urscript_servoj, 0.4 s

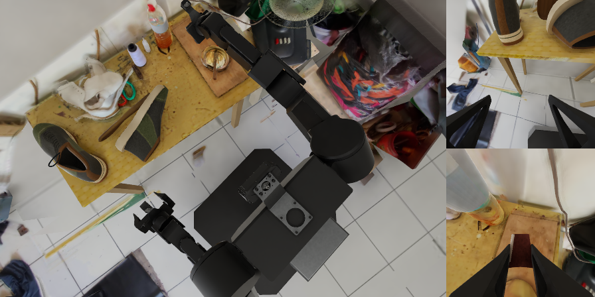R joints -43 21 18 -62 -27 -3 62, 760 -297 86, 62 3 -79, 5 -100 0, 35. L joints -24 -10 6 119 3 2 -39, 423 289 21, 83 12 -54, 5 -99 -14, 99. Torso joints 80. Base. Camera 242 76 1106, 11 -12 -99, -72 -70 0
servoj([-0.7542, 0.3621, 0.3189, -1.0806, -0.4736, -0.0440, 1.0859]) # right
rq_move(166) # right
servoj([-0.4219, -0.1765, 0.1075, 2.0743, 0.0584, 0.0332, -0.6791]) # left
rq_move(2) # left
set_torso([0.080])
set_base([0.000, 0.000, 0.0000])

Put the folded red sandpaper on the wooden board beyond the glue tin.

servoj([-0.8005, 0.3618, 0.3260, -0.8856, -0.4795, 0.0127, 1.0193]) # right
rq_move(193) # right
set_base([0.000, 0.000, 0.0006])
